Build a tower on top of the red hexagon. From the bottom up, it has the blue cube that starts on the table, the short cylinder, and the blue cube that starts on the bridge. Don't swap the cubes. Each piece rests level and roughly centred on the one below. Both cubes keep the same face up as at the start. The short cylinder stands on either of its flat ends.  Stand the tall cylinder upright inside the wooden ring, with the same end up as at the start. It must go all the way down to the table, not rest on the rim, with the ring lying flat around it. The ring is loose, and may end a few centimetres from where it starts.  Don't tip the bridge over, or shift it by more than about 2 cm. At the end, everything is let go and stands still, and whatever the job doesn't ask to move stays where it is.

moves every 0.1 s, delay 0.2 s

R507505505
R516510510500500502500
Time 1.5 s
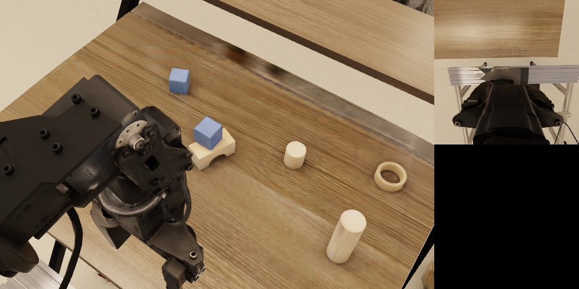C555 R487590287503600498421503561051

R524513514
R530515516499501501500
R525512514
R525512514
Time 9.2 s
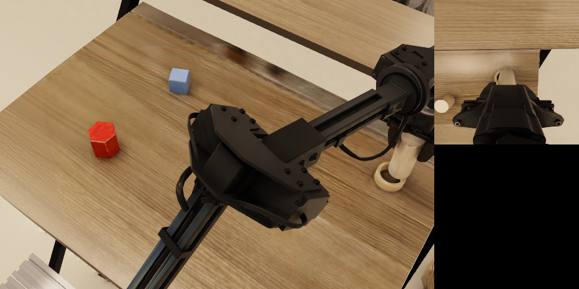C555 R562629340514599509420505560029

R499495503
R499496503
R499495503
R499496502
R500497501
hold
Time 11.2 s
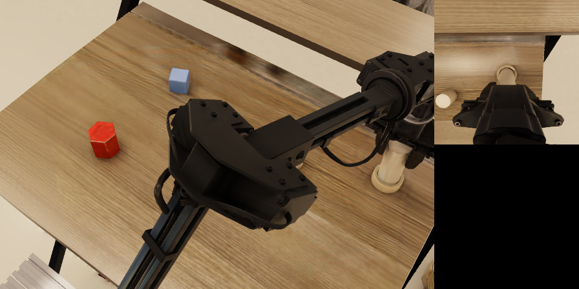C555 R559630338513599509420505560029

R505509502494500507490
R505508502495500506490
R504509501495501506490
R503506500496500504490
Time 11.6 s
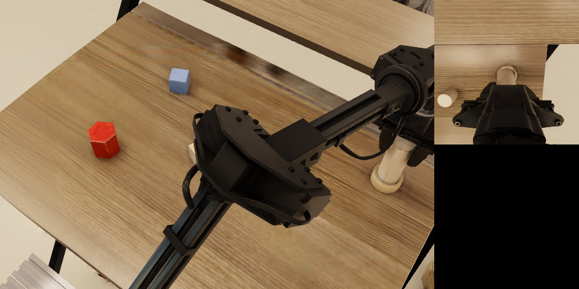C555 R560632340505600503419502559029

R502505498
R501503498
R501502498
R501502498
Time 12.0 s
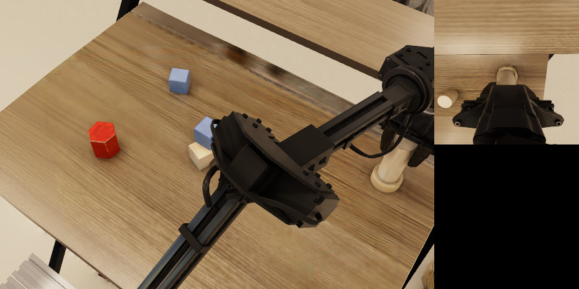C555 R561633340501600500419501559029

R501502497
R501502498
R501502499
hold
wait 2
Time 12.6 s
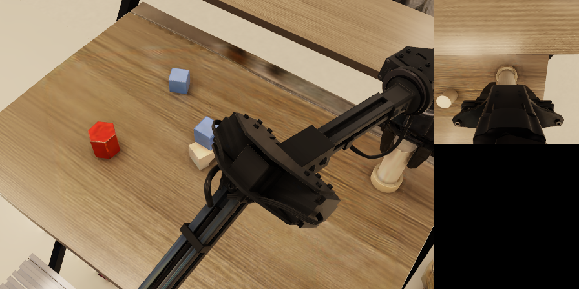C555 R561633340501600500419501559029

hold
R500500500500500500514
R500500500500501499511
R500499500501500499509
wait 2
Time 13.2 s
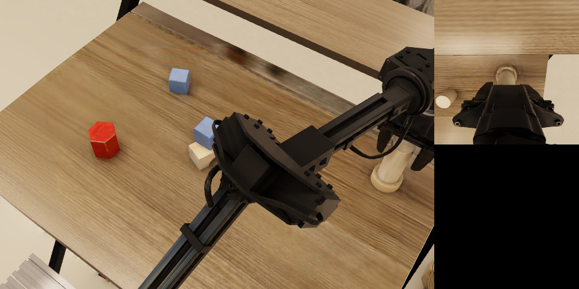C555 R561633340501600499419501559039

hold
R501488500500500500512
R501474501501500500512
R494463507501497499507
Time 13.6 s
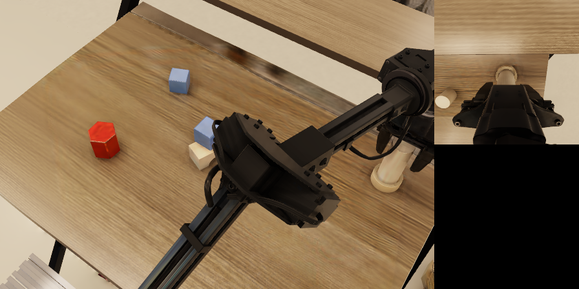C555 R561633340500600499419501559044

R488458510501494499500
R478471516501494499500
R470487521502495498500
R463496524501494499500
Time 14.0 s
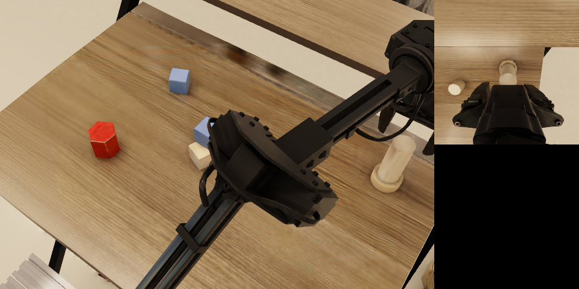C555 R558619341501600500418501557050

R475498515500496500500
R478500514500496500500
R473502516500495500500
R467505518500494500500
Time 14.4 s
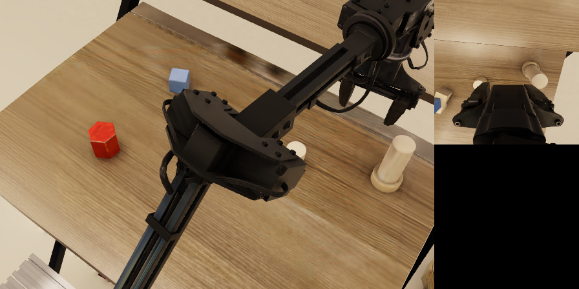C555 R547619349501600500414501551050

R476502514500496499500
R475502516500495499500
R473504517500495499500
R468506518500494500500
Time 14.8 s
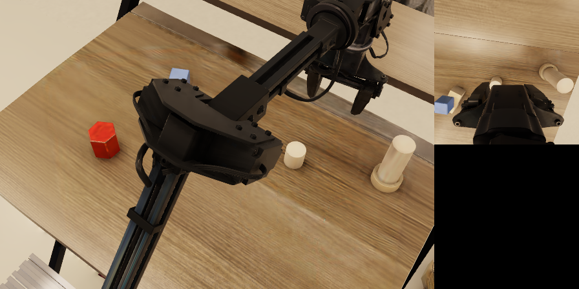C555 R537621355501600500411501546050

R477503513501495500500
R475504514500495500500
R472508516500495500500
R468511518499493500500
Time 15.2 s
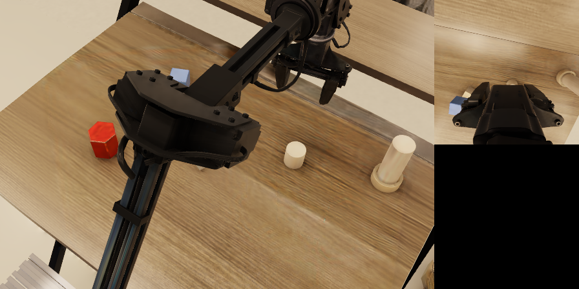C555 R528623361501600500409501541050

R475509513499494501500
R475505515500495500500
R472507518500495500500
R468508521501494499500
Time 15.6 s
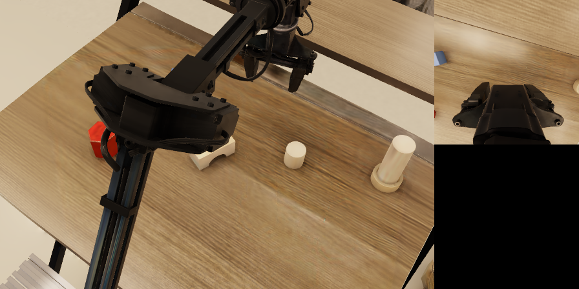C555 R518625367501600500406501534050

R476505515501495499500
R475505514500495500500
R472506516500495500500
R467509518499494500500
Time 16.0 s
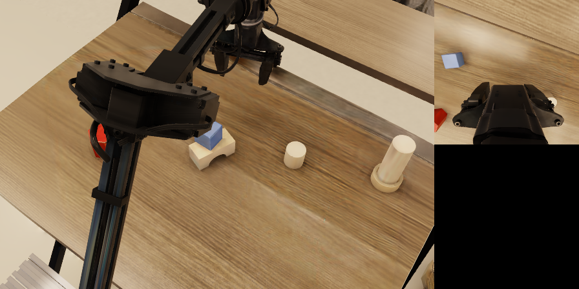C555 R508627373501600501404501528050

R476507511499496500500
R475507512499496500500
R472508515499496500500
R470510517499496500500
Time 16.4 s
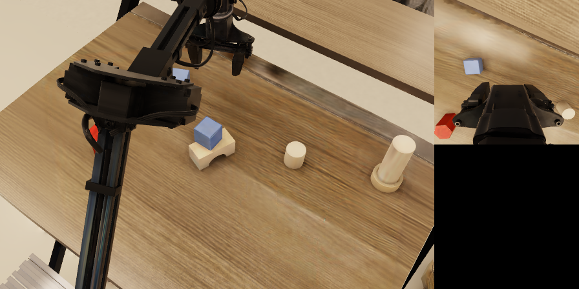C555 R499629379501600501403501523050

R478508511499497500500
R481508509499497500500
R484509508
R485509508500498500500
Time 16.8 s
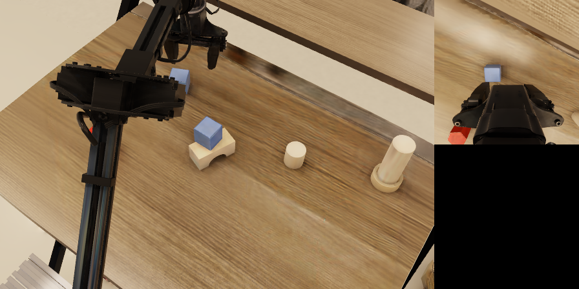C555 R490632384501600501402501518050

R487509506
R490506504
R494506501
R497507500
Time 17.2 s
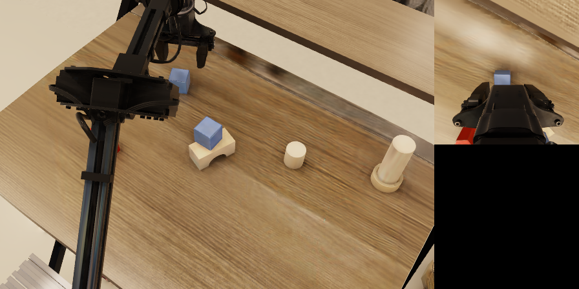C555 R486635387501600501402501517050

R498509500
R498509500
R497510499
R497510499
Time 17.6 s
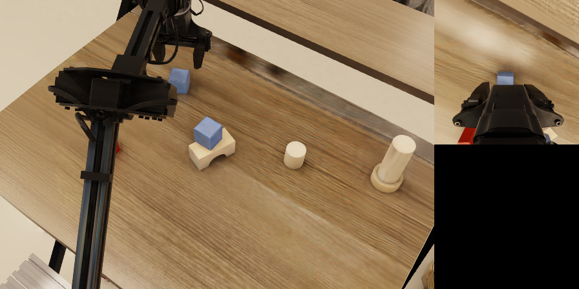C555 R486637387501600501402501518050

R497507499
R498503499
R498502500
R498502500
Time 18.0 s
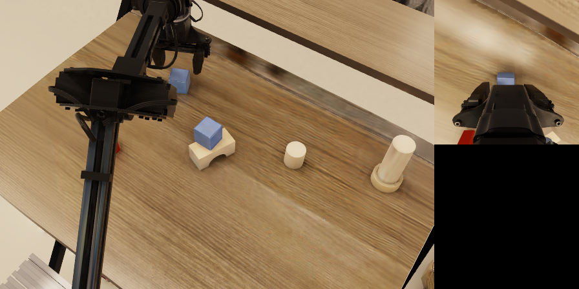C555 R486639387501600501402501518050

R498502500
R498502500
hold
hold
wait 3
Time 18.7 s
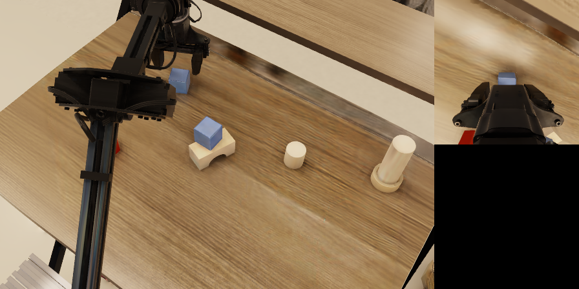C555 R485639387501600501402501518050

R501508499
R501515498499499500500
R501518496
R502518496
R502514497
R502510498
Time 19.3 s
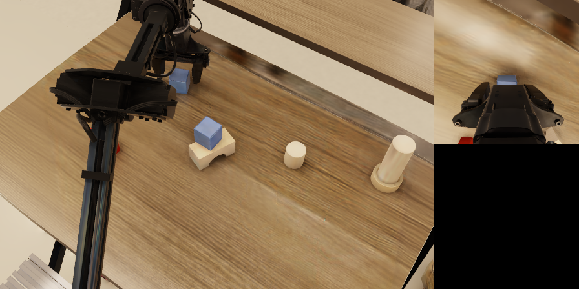C555 R485645386501600500402501518050

R502505498499499500460
R502502499499499500460
R502500500500500500463
R502500499500500500471
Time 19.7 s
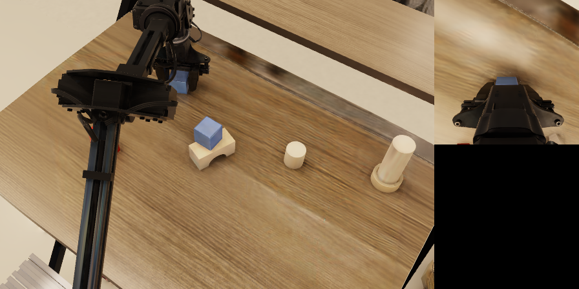C555 R485648386501600500402501517029

R502499499500500500471
R502499500500500500471
R498487498500498500490
R495473496
R485469484501496500490
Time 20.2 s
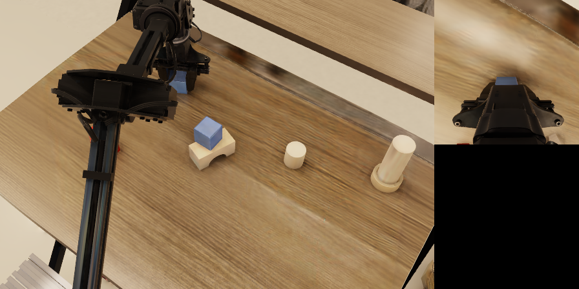C555 R485648386501600500401501517029

R476465475503493500490
R472470472503491500490
R473476474502492500490
R475481474502493500490
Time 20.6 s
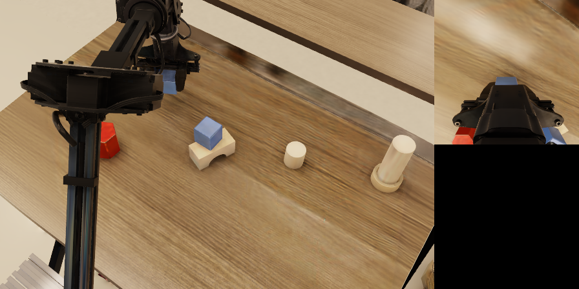C555 R478638377501600499400501510029

R483486483502495500490
R482487482501495500490
R479487477501494500490
R477486474502494500490
